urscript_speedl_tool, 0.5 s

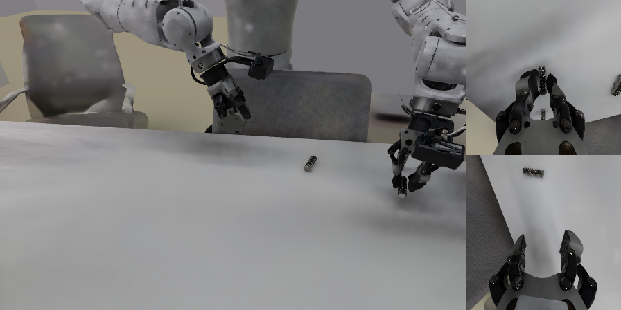R 30 318 620, 52 83 -20, -36 0 -93, 72. L 360 371 463, -16 94 -30, -88 0 47, 14. Camera 417, 1 55 83, 100 -2 0

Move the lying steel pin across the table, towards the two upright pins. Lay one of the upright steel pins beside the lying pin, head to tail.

speedl(in_tool([-0.005, 0.002, -0.016, 0.01, 0.01, -0.01]), a=5) # right
rq_move(101) # right
speedl(in_tool([0.000, 0.000, 0.000, 0.00, 0.00, 0.00]), a=5) # left
rq_move(236) # left
